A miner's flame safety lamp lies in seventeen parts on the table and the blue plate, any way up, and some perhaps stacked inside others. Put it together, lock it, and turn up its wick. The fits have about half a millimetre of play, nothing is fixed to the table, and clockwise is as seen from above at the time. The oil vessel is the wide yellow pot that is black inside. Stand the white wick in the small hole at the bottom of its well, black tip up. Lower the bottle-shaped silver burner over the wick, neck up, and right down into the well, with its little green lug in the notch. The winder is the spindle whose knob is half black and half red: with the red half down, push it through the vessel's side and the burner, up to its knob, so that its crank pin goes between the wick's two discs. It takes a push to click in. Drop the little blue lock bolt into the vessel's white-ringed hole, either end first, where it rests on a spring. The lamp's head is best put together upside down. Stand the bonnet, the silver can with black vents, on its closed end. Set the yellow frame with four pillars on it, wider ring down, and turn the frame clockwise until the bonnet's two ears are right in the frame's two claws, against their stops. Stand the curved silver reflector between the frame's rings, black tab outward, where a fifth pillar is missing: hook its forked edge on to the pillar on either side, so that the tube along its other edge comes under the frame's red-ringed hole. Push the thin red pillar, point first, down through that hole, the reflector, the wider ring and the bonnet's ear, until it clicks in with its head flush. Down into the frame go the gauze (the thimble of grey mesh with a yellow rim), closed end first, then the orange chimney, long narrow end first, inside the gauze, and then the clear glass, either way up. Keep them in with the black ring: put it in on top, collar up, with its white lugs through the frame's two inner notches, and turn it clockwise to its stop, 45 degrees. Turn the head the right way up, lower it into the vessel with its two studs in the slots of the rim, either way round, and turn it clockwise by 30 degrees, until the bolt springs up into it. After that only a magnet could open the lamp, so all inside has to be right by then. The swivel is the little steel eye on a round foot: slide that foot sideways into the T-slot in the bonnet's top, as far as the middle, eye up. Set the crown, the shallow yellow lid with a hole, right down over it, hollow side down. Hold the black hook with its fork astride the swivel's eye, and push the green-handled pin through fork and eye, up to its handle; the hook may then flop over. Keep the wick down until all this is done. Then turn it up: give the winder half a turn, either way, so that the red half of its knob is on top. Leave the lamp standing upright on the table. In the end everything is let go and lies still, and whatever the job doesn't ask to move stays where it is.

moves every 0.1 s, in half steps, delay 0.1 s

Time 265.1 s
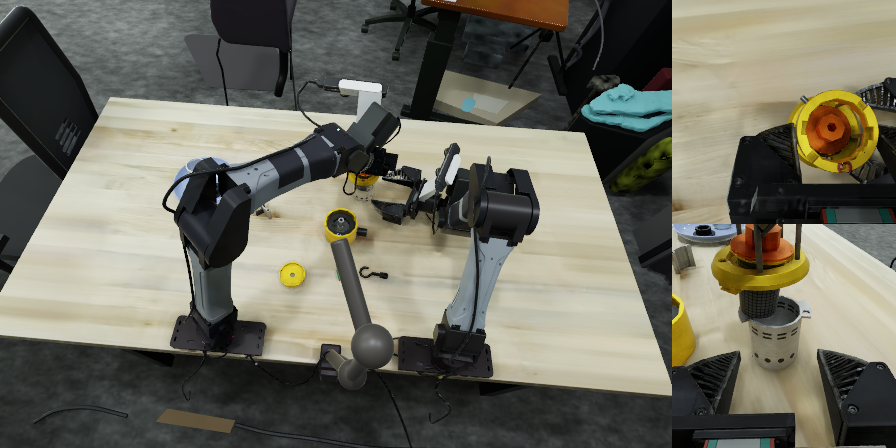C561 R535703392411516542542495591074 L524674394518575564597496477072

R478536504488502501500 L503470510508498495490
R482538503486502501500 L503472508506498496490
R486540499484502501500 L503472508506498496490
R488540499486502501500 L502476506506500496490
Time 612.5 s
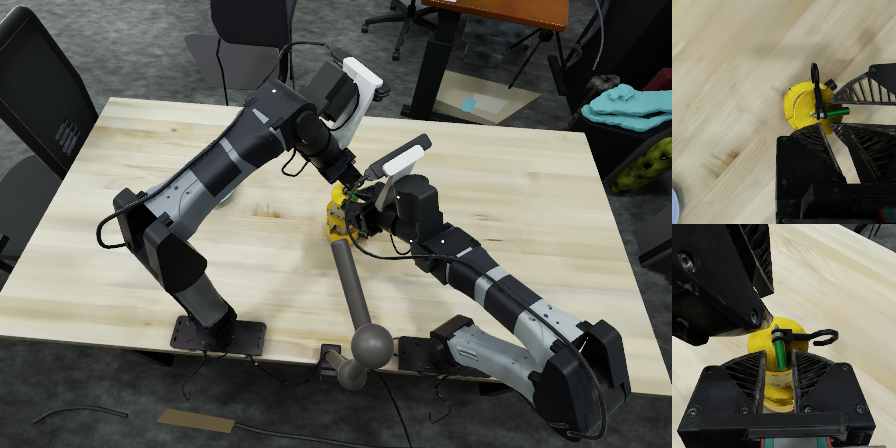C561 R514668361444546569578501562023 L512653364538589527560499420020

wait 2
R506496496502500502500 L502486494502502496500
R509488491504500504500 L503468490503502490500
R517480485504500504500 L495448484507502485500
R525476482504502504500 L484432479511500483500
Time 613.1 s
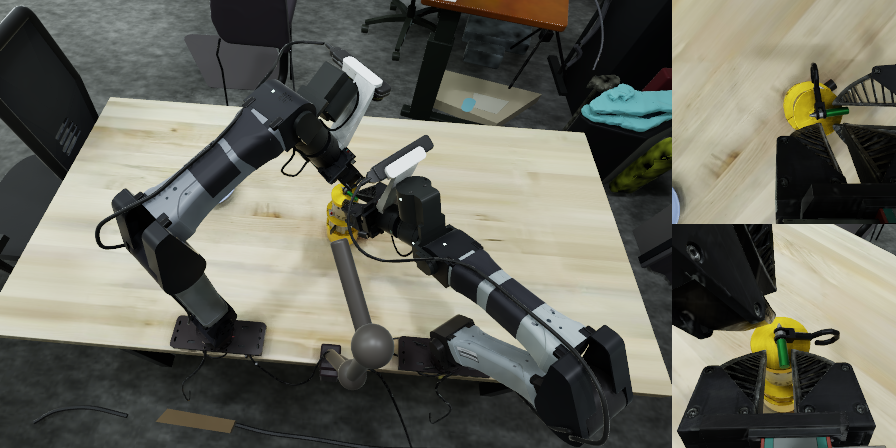C561 R515667360443545569578501563023 L511652364538588528560499420020

R536482467 L474418470511500485500
R545488457 L465416466507502487500
R543492457498500498500 L468422472505502490500
R540484467496494500500 L476468480503504490500
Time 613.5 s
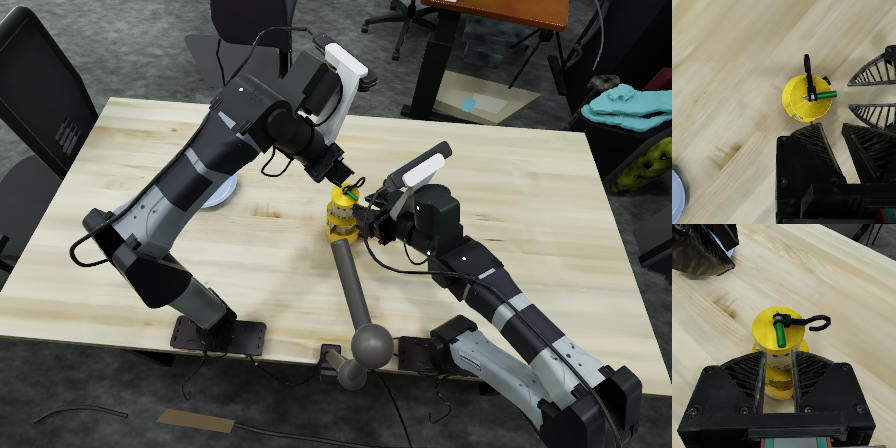C561 R521663354443543570578501562023 L507641358542585532560500420020

R536478473494490500500 L481514487503504490500
R523498492486482501500 L481552489503506488540
R507510508482474503500 L483570489503510488540
R497528516474466506508 L481578487505512484540
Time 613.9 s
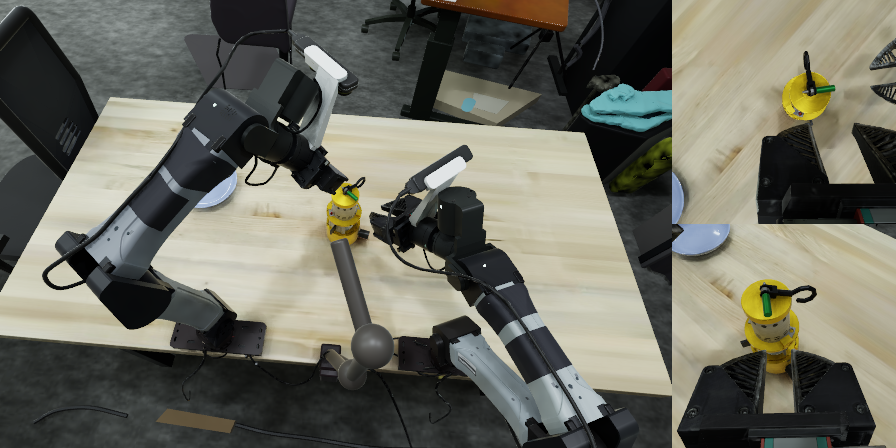C561 R528664351443548566578505563023 L503642357548580536560500420050

R495546516468462506508 L483578485507514481534
R495538516471458510500 L483584481507514481523
R497530518475458512500 L485586481506516479507
R493502515491466513500 L491562483503514488500
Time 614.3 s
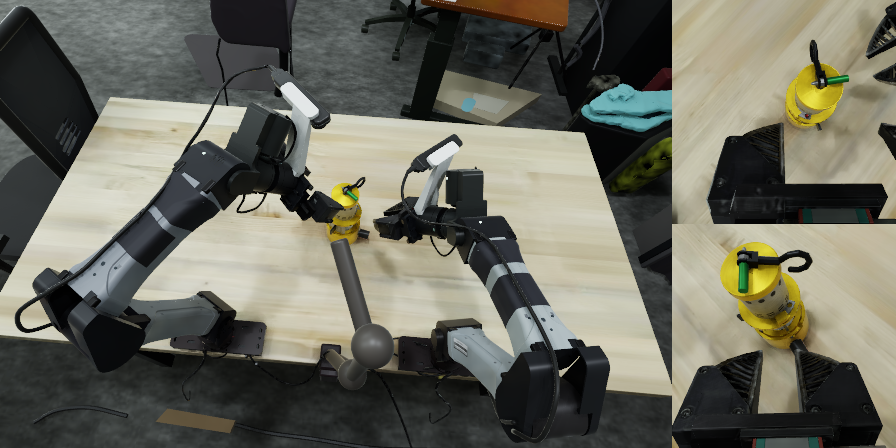C561 R531677354434562544568524569031 L499655356558571540558500418093

R493500519495468512500 L491562481503514486500
R499508520489470511500 L491566487509516481500
R502510524491476509500 L489564485505514486500
R504518524491476509500 L491570481503516486500
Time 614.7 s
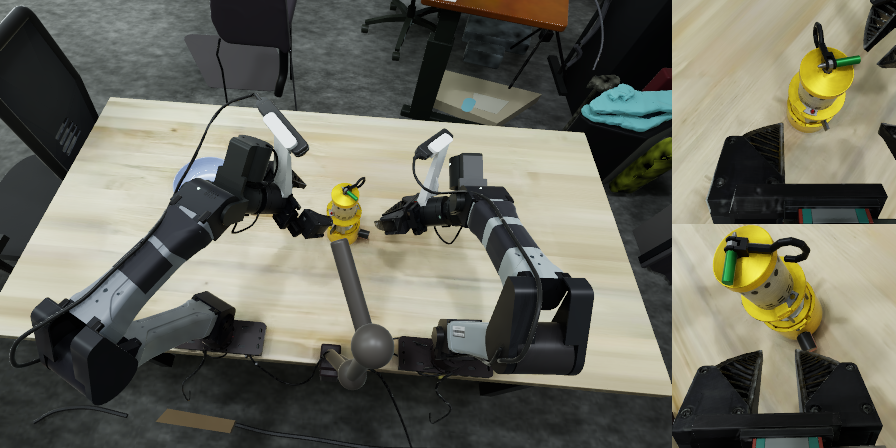C561 R531682356427563526557536574031 L496665355564564542555499417093

R506518526487474509500 L491570483508516479500
R508516527489478509500 L489568481507514481500
R508522529491478509500 L490574475505516482500
R510522527489476509500 L490574477508518479500
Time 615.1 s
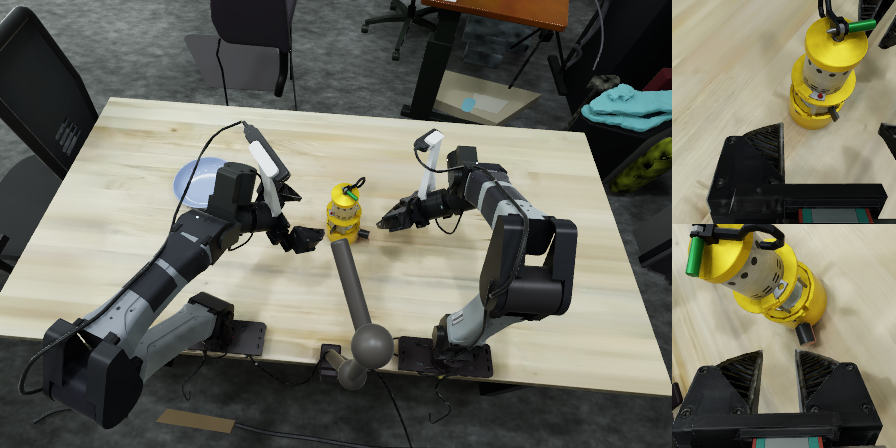C561 R533687357423563509547548574031 L493676355571555544553500415093

R510524529489478509500 L488574475507518481500
R514534529488478507500 L490578469501520482500
R516536527488478505500 L494578470499520482500
R518538527488478505500 L494580468497518482500
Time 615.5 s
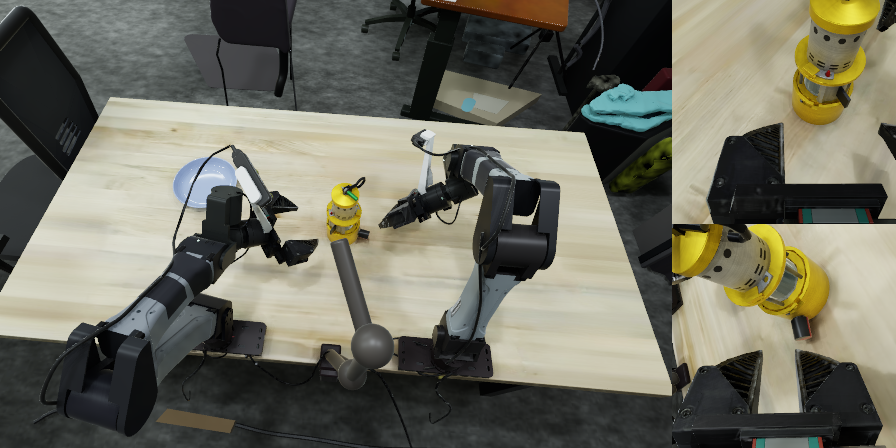C561 R534693360421561492537559572031 L490686354577544545550501413093

R510548523484474503500 L500576468495516482500
R501556520480468503500 L506562469497514482500
R480562503484474503500 L524550478495514488500
R461568483490482503500 L537550483491510493500
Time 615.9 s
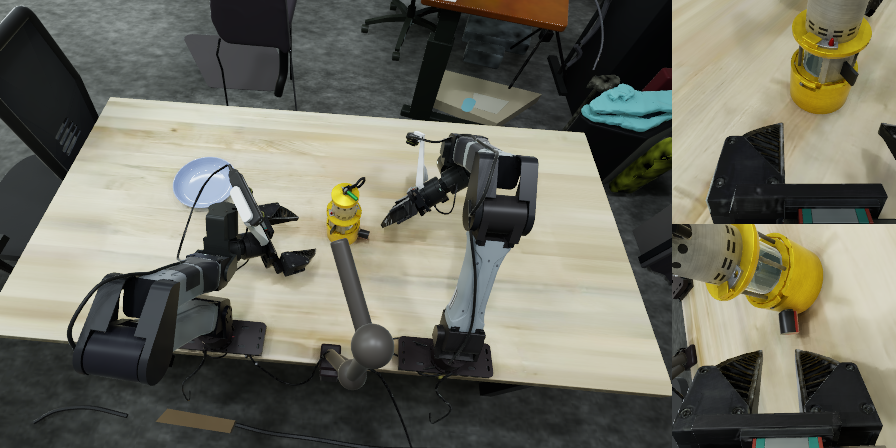C561 R535700363421556474527569567031 L489697354582536543546501411093

R460544479494490500500 L531536488488506497500
R474524480490496501500 L530532500486502499500
R489512489490500501500 L531518518494498498500
R493510492490502503500 L536514527498498498500
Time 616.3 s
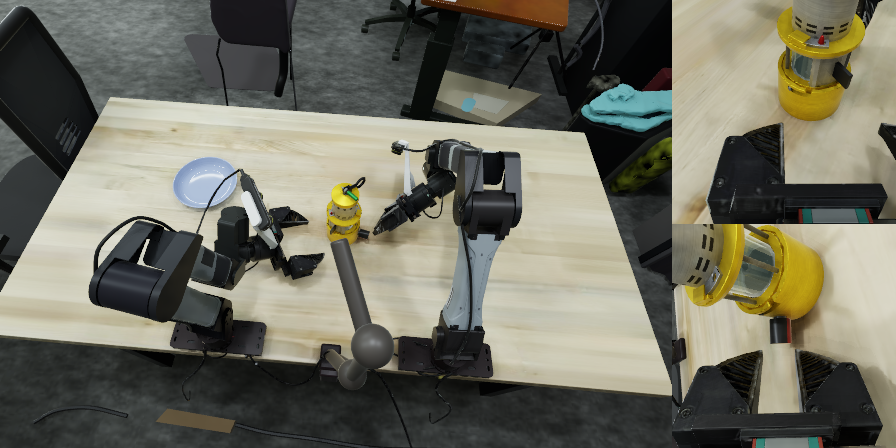C561 R531706361423556469523569569031 L495701353585534539542500409093

R493510492490502503500 L531506534
R493510492490502503500 L518502527
R493508492492502503500 L516504523500496498500
R496504494494500500500 L515508519
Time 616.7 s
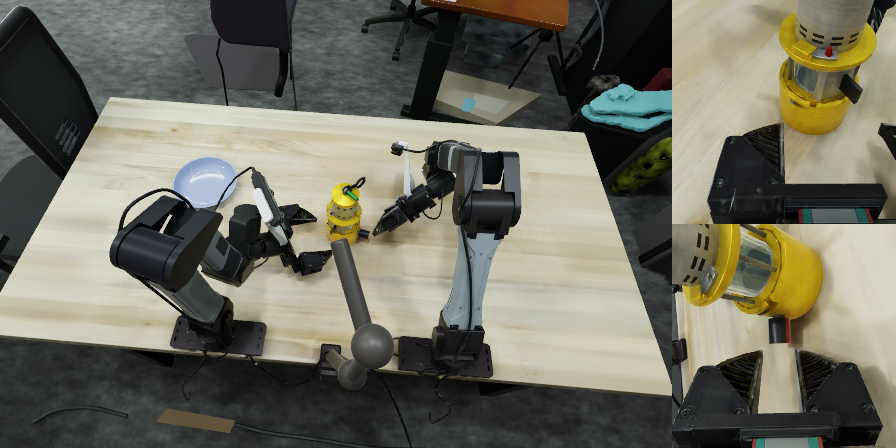C561 R531707361423555469523570568031 L500702357585534540542500409093

R496500498 L517514517
L515512517498496500500
L515508517
L513510517
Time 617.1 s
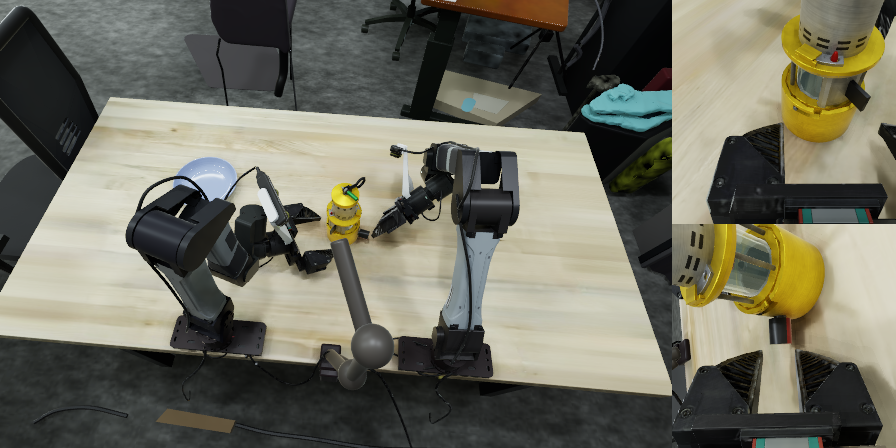C561 R530707360423554467523572566031 L503703358585533540543500410093

R500498504 L513510519
R500498504 L511508515
R500498504 L507504512
R500498504 L505502508
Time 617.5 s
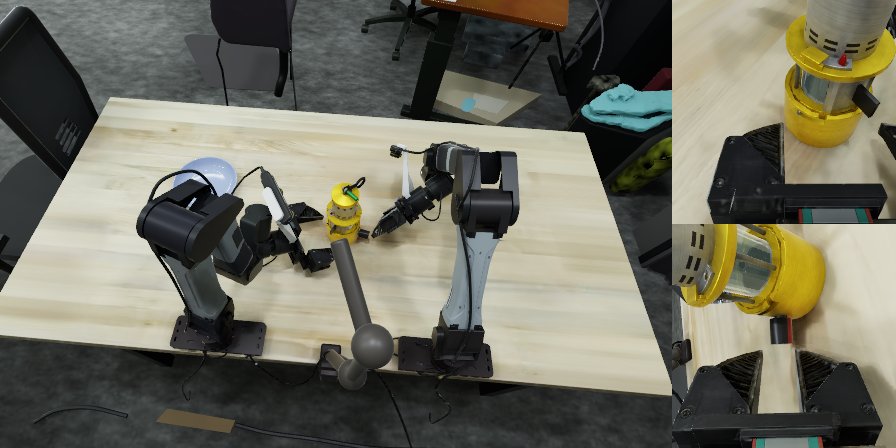C561 R530707360423554467523572566031 L504704360585534541544500410093

L502502506
L502502506
L502502506
L502500504
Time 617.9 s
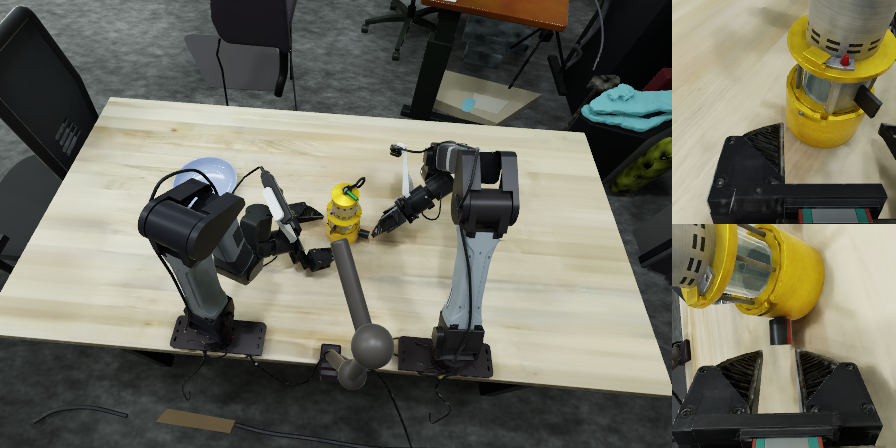C561 R530707360423555467523572566031 L504705360584534541544500410093

hold
hold
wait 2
L517506507
L529510514
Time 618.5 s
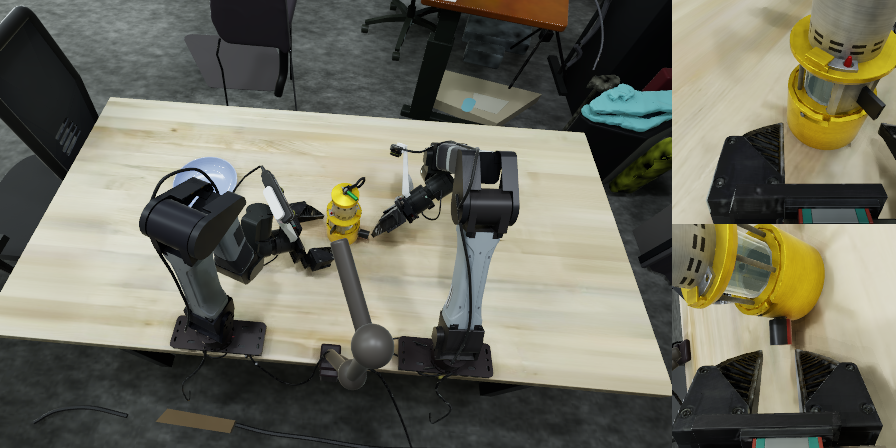C561 R530707360423555467523571566031 L505705361585534541544500410093

L531514514
L523512514
L517510515
L515510513
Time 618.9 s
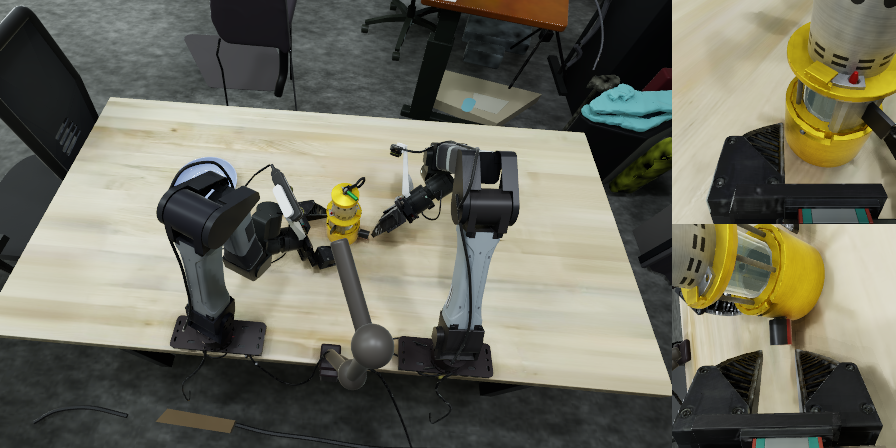C561 R530707360423555467523572566031 L510706363585533540542500409093

L509508509
L509508507
L511506509
L513506509
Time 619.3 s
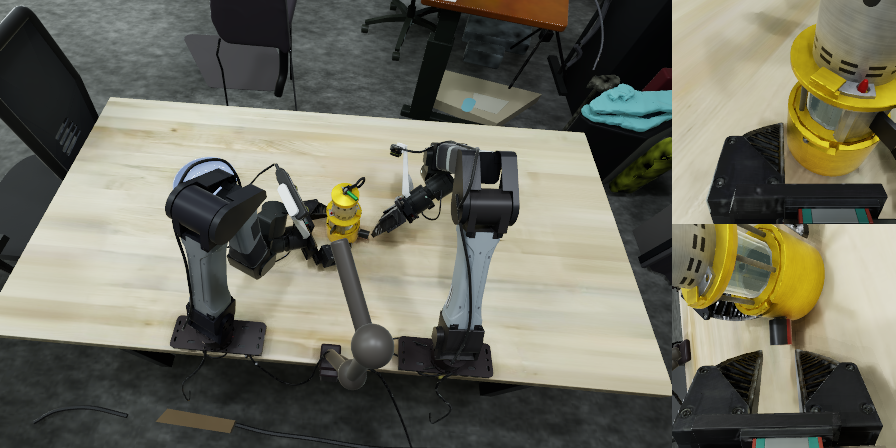C561 R530707360423555467523572566031 L512707364585533540543500410093

L513508509
L509506507
L504506504
hold
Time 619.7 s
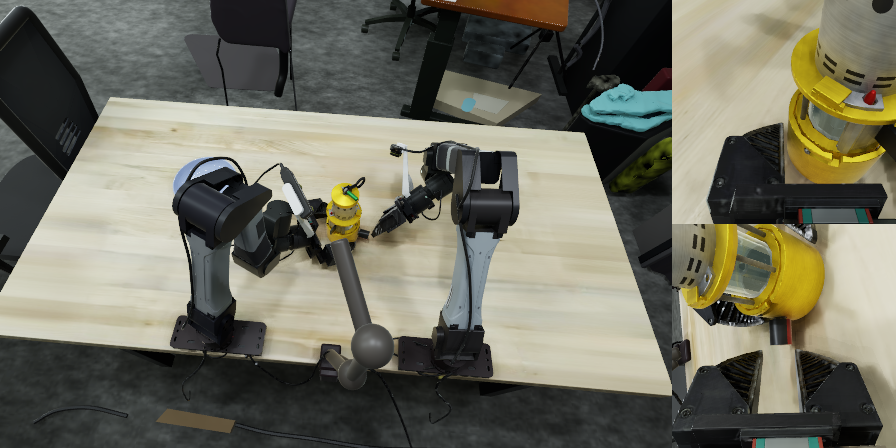C561 R530707360423555467523572566031 L514708365585533540543500410093

L498504500
hold
L500502500500498500493
L500502500500498500493
L498504500498498500486
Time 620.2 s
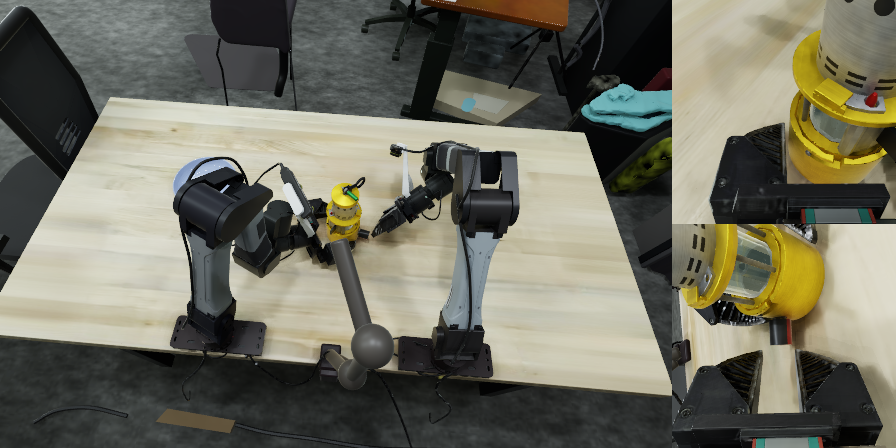C561 R530707360423555467523572566031 L514708365585533541544500410088

L498504500498500502486
L498502500498500500486
L498502500500500500493
L498502500500500500493
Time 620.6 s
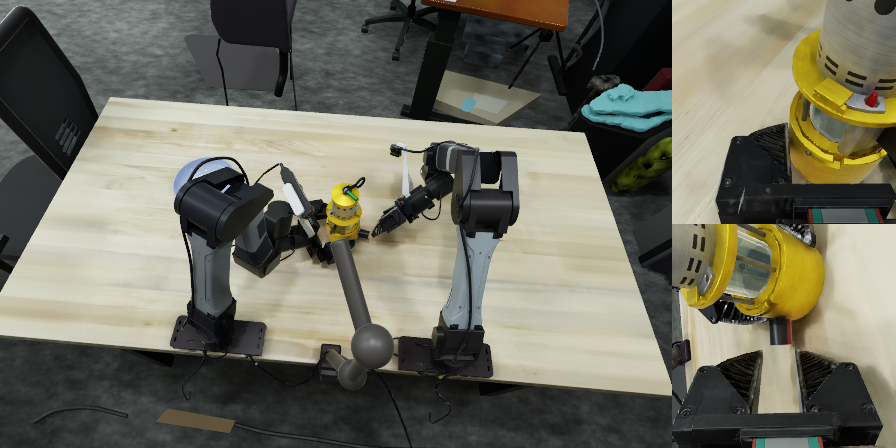C561 R530707360423555467523572566031 L514708365585533541544500410084

L498502500498500500493
hold
R500496502502500500500
R500492502
R492500501
R486506497
R482510495
R485508491
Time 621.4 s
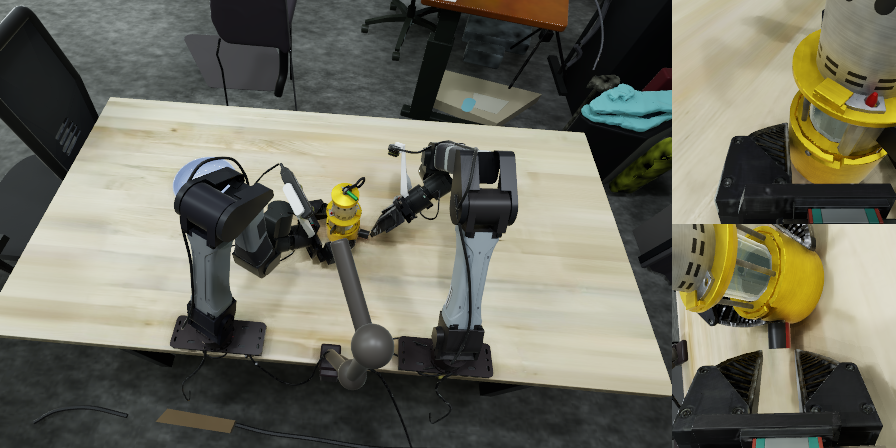C561 R529708361423555468522570568031 L514708365585533541544500410084

R487506487496504502500
R487506489496504502500
R485506489496504502500
R483506489496504502500
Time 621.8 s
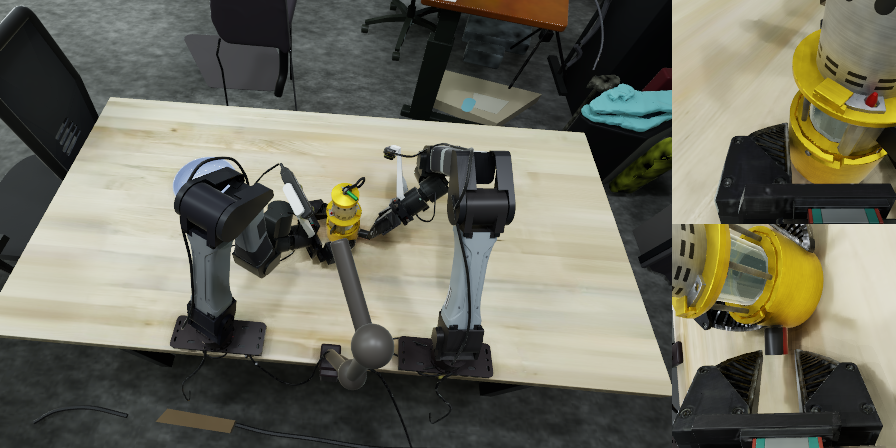C561 R527710360424556467522570568031 L514708365585533541544500410084

R485504489496506502500
R489500489494506504500
R495496488496504502500
R497498490
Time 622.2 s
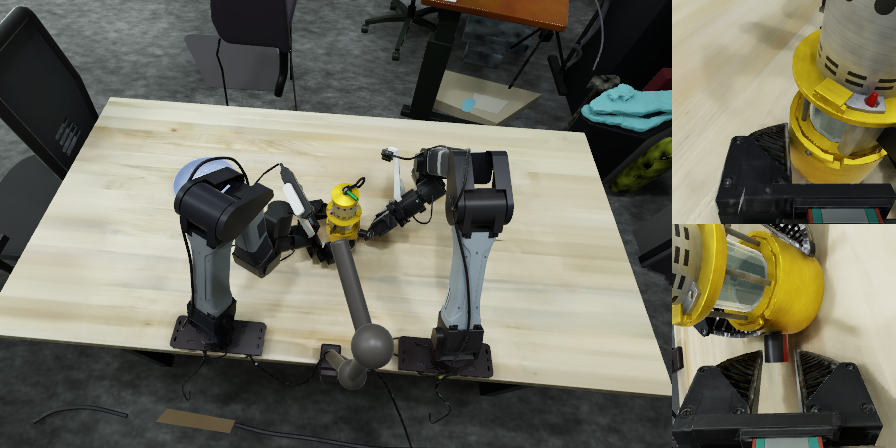C561 R526710360423555468522571567031 L514708365585533541544500410084

R497500492
R497498490
R499498490
R500500494
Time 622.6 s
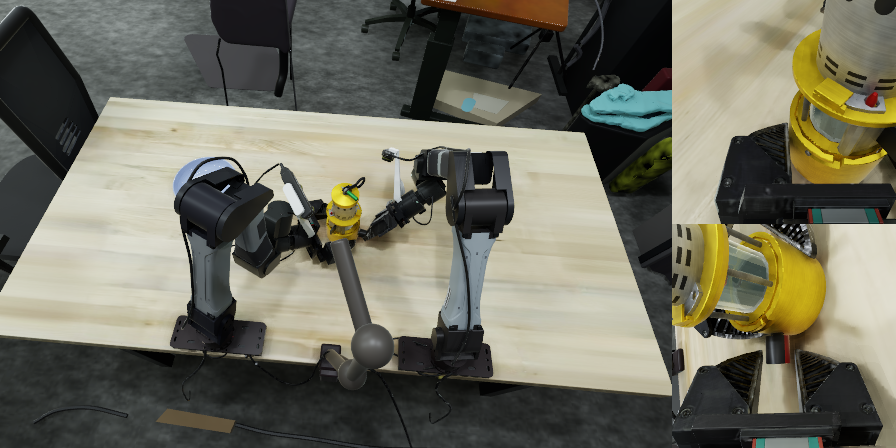C561 R525710359422554468522571567031 L514708365585533541544500410084

hold
R502500498500500498495
R502500498500500498495
R502500500500500500490
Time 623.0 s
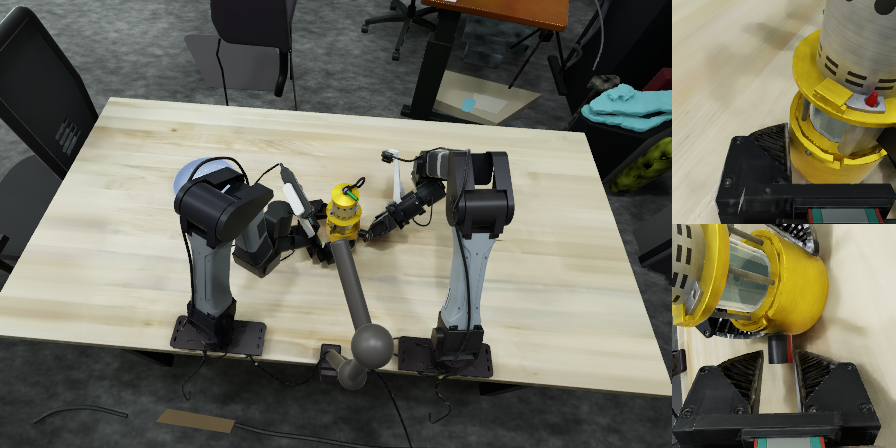C561 R525710358422554468523572566028 L514708365585533541544500410084

R502498504502500500490
R500496504502500502490
R500496504502500502490
R500496504502500502495
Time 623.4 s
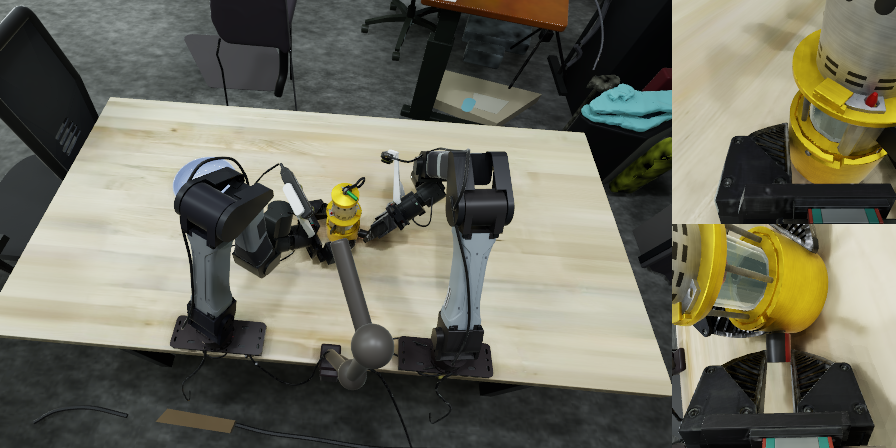C561 R525711358423555468523572566022 L514708365585533541544500410084

R500496504502500502495
R500496504502500502495
R500496504502500502505
R500496504
R500496504
R500496504
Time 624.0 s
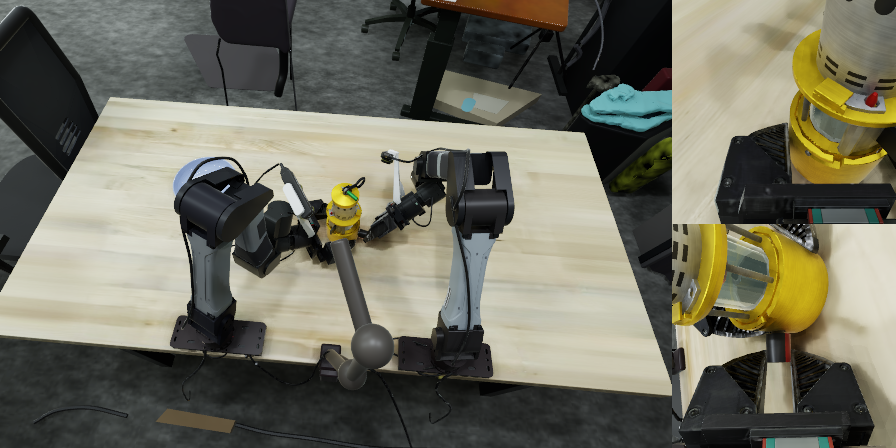C561 R525711358423555468523571566022 L514708365585533541544500410084

R500496504
R500496502
R498496502
R498496502
R498496502
R500496502
R498496502
R498496502
R498496502
R498496502
R498496502
R498496502
R498496502
R498498502
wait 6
R499504508
R499512516
R495510516
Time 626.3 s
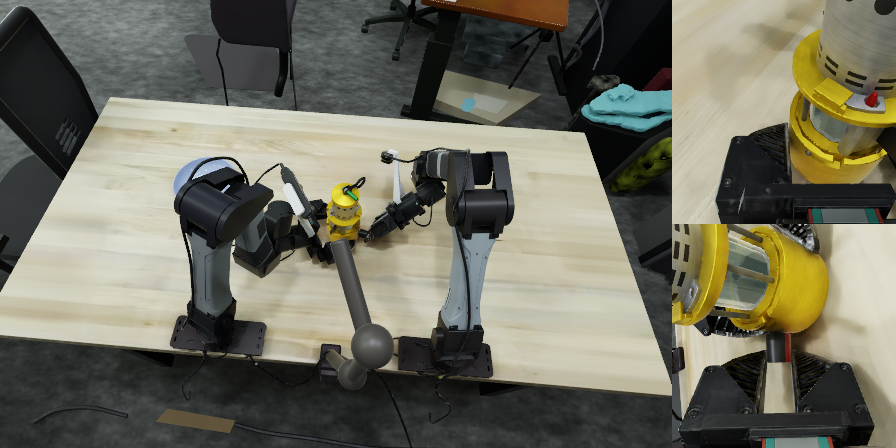C561 R525711358423555467523571567022 L514708365585533541544500410084

R489510517 L500502496
R487510515 L500502496
R487510515 L498502496
R490508507510502497500 L498502496
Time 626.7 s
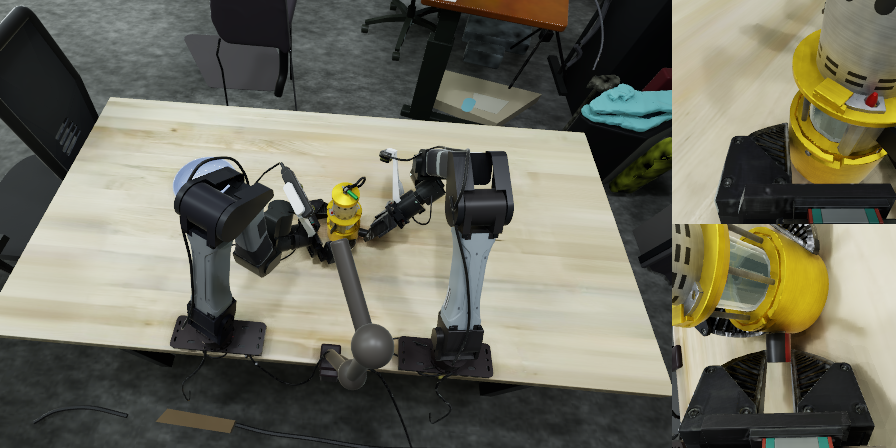C561 R525711359424556467523570567022 L514708366585533541544500410084

R494504500525502490500 L500502496
R498504498535502485500 L500502494
R500504498535502483500 L500502496
R498504498531504486500 L498502496
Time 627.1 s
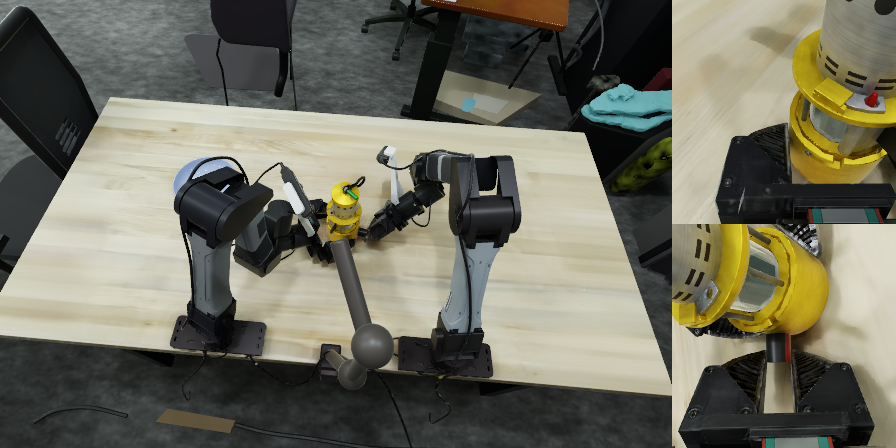C561 R525711359427565477525557578022 L514708366585533541544500410084

R498504498533504488500 L498502496
R498504498533504486500 L498502496
R498502500533504486500 L500502494
R498502500533504486500 L500502496
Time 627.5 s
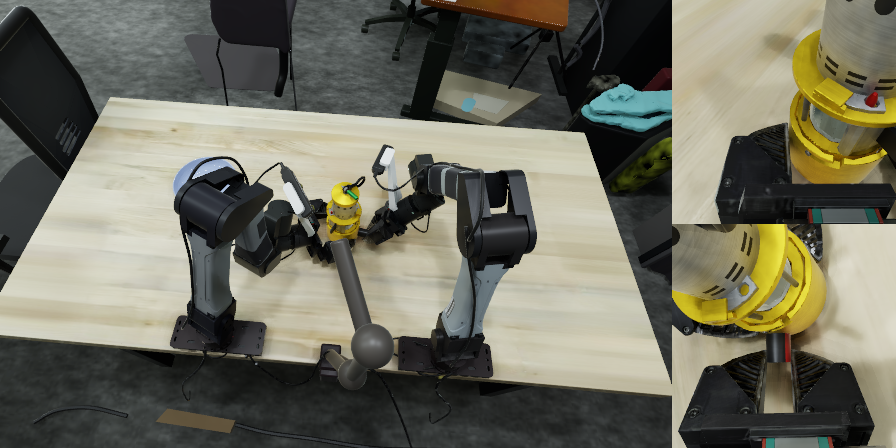C561 R525711360433573492529536589022 L514708366585533541544500410084

R500502500535504485500 L498502496
R500502500535504487500
R500502502537504487500
R500502502537506485500
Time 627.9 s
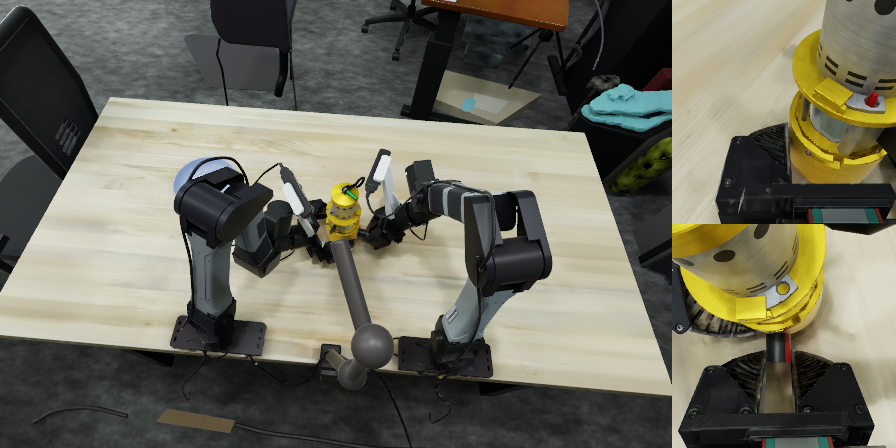C561 R525711360438578509531513594022 L514708366585533542544500410084

R500500502537506485500
R500500502537506485500
R500500504537504487500
R500500506539504485500
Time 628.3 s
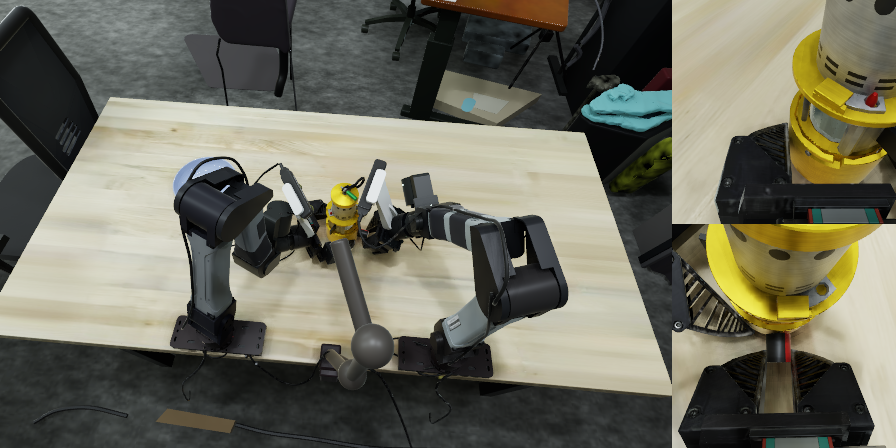C561 R525711360444578528532489594022 L514708365585533541544500410084

R500500506539502485500
R502500506539504485500
R502498504541504485500
R502498504541504485500
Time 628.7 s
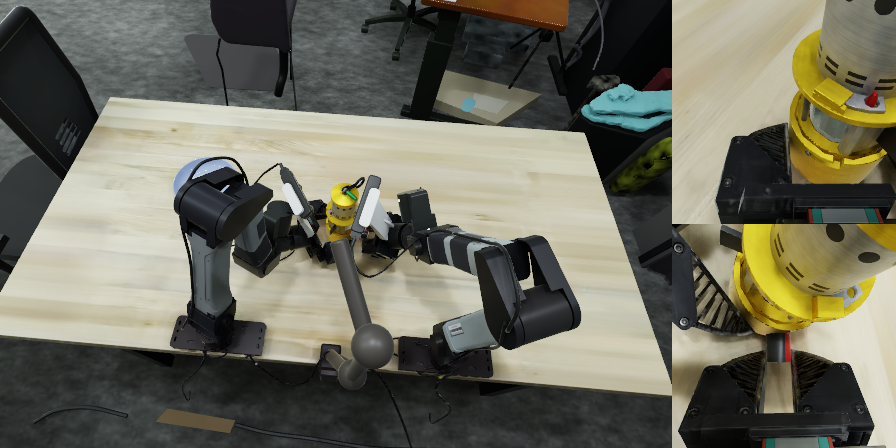C561 R525710360450574544530467589022 L514708365585533541544500410084

R502498506541504483500
R504508502535502483500
R506516500529502482500
R506524498523502482500
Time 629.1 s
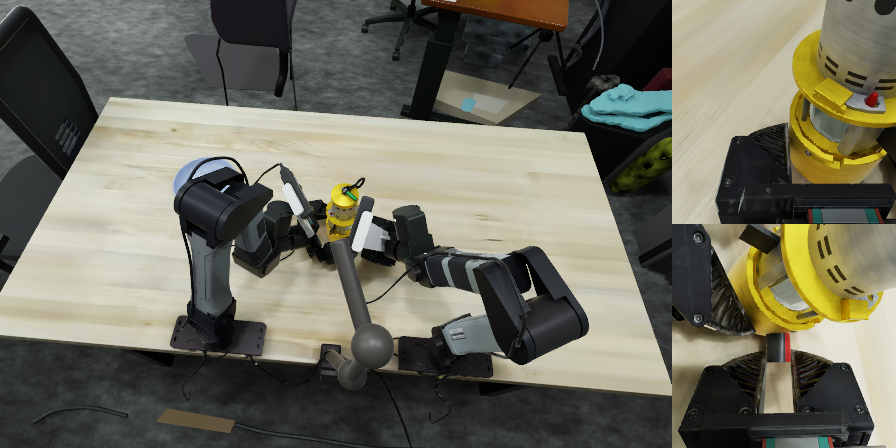C561 R525710360455567559527447580022 L514708365585533541543500410084

R506524498513504485500
R506524498519504485500
R506522498527504482500
R508524495519504485500
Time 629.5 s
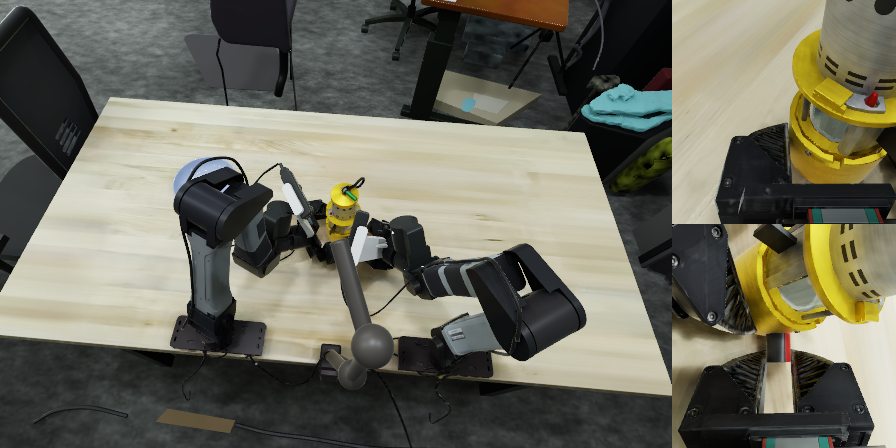C561 R525710361458560568524435572022 L514708365585533541544500410084

R510524495507504487500
R506510496502502496500
R504498496504500500500
R504498496
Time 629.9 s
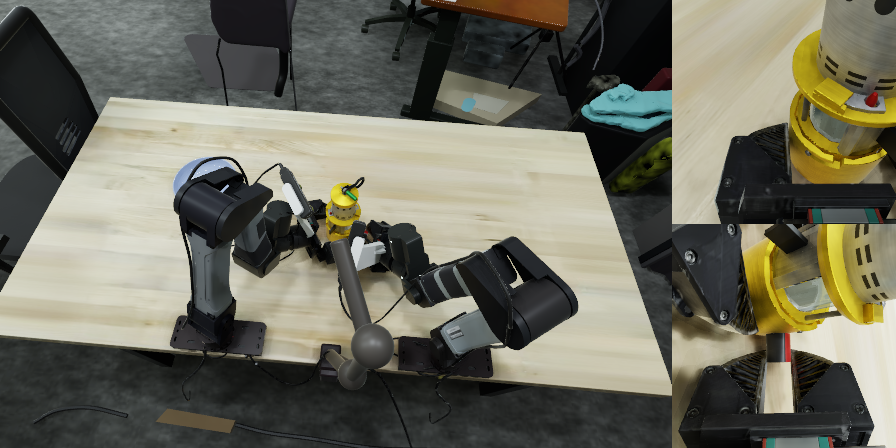C561 R525710361459556572522430567022 L514708365585533541544500410084

R504498496
R504500496
R504500498
hold
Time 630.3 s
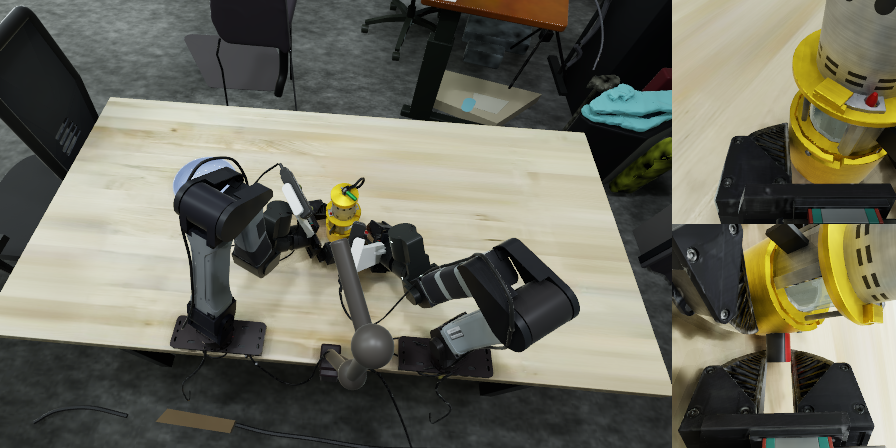C561 R525710361459556572522429567022 L514708365585533541543500410084

hold
hold
L500500504
R502500500500502500516 L500500506
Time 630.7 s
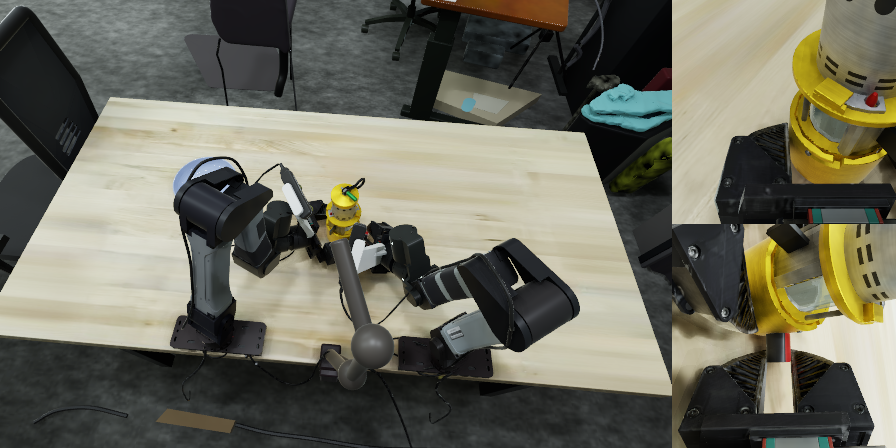C561 R525710360459555573522429567022 L514708365586533540543499410084

R500500502500502500516 L498500506
R504504502498504498510 L498500506
R510514499496506496500 L500500506
R510514499496506496500 L500500504
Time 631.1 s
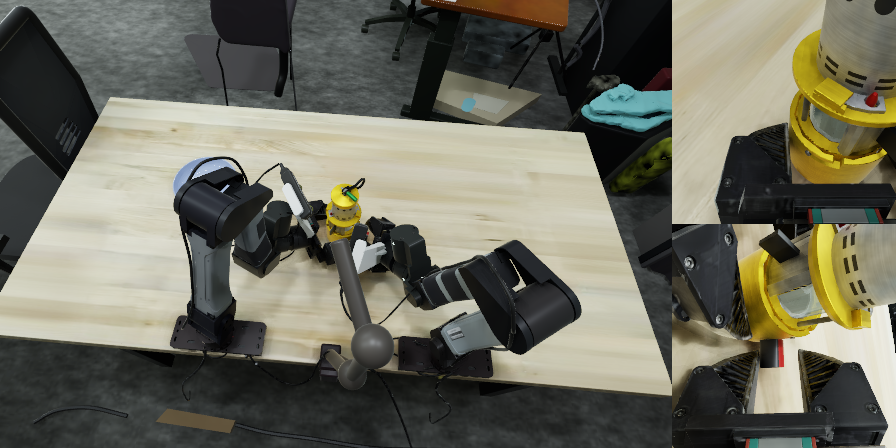C561 R524708360457553573523428565037 L514708365586533540542499409084

R510514499496506496500 L500500504
R508514499496504496500 L500500504
R506512500496504496500 L500500504
R504508500 L500500504
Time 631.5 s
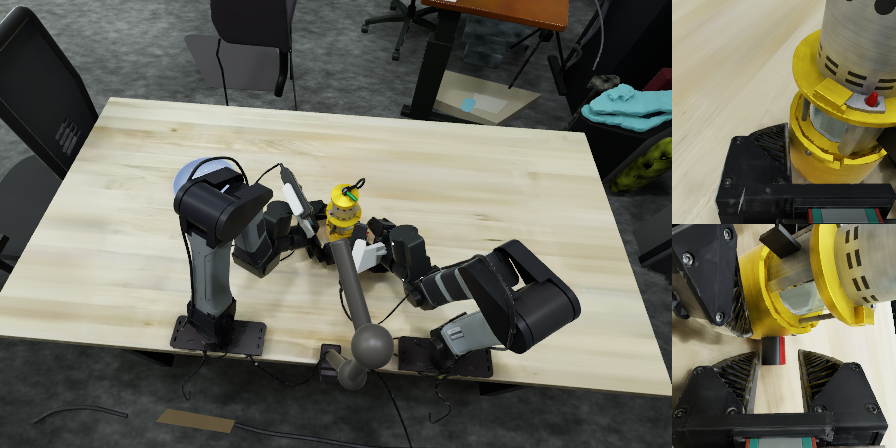C561 R525708360458554573523428566037 L514708365586533540542499409084

R502506500 L500500504
R502506500 L500500504
R502506500 L500500504
R509496489 L500500504
R516488479 L500500504
